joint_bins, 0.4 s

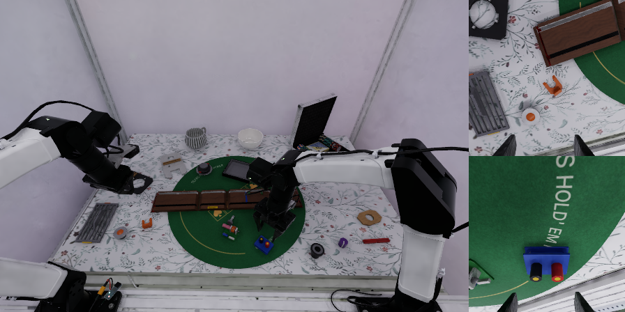R joints 53 110 80 -59 -16 92, 182 -88 62, -20 17 -96, -63 -78 -1, 48. L joints -17 73 69 -71 1 -1, 241 326 181, 25 -10 -96, -27 -96 3, 48. Camera -167 -1 655, 76 2 -65, 2 -100 0

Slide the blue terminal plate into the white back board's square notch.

130 130 117 141 129 131 128 128 128 128 128 128 128 130
